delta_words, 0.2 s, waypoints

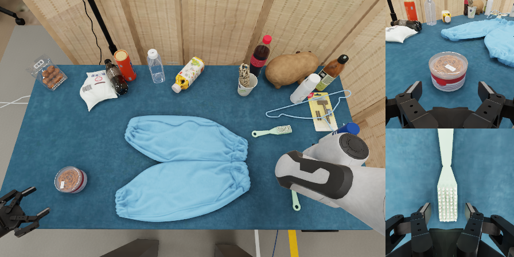R 377 810 148, 0 100 0, -100 0 0, 53. L -507 758 43, 64 42 64, 70 0 -71, 85. Camera 837, 0 93 37, 100 0 0

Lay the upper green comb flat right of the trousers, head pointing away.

R left 1 up 61 near 3 tipaway 0 open 1 L right 0 tipaway 0 open 1
